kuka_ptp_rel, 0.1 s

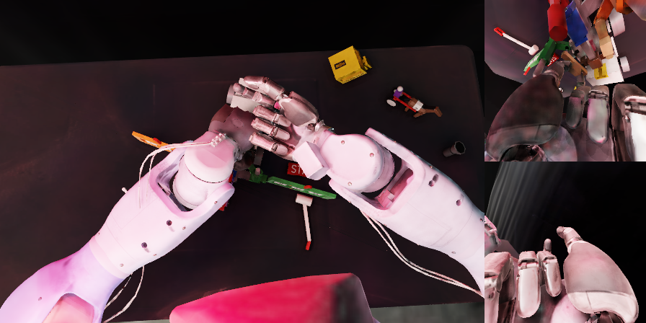R joints 46 -44 40 112 32 -32 -11, 487 -8 327, 47 76 45, -11 -45 88, 25, tips -51 -71 199, -47 -104 198, -28 -75 101, -8 -76 93, 11 -84 84. L joints 49 -25 31 96 -128 38 -20, 445 -18 110, 0 -10 -99, 96 -26 3, 20, tips -46 80 194, -45 109 193, -28 79 97, -7 80 91, 12 87 82. Camera 240 24 946, 20 -2 -98, -11 -99 0

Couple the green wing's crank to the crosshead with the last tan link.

R: GRIP(27.9)
L: PTP_REL {A1 -0.78, A2 -0.62, A3 -0.36, A4 0.80, A5 -1.21, A6 -1.71, A7 -0.15}
L: GRIP(0.0)
